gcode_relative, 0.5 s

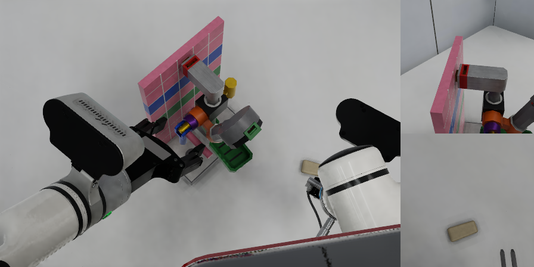R 229 -176 108, 15 -23 -96, -68 -73 7, 19. L 323 51 229, 51 -58 -64, -72 -69 5, 58. Camera 100 55 831, 35 -6 -93, -16 -99 0

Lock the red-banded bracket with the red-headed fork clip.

T1 G91 G1 X7.9 Y0.6 Z16.4 A-0.1 B1.0 C19.8 S0.0
T2 G91 G1 X1.5 Y-1.5 Z1.0 A-0.2 B2.5 C0.8 S59.0
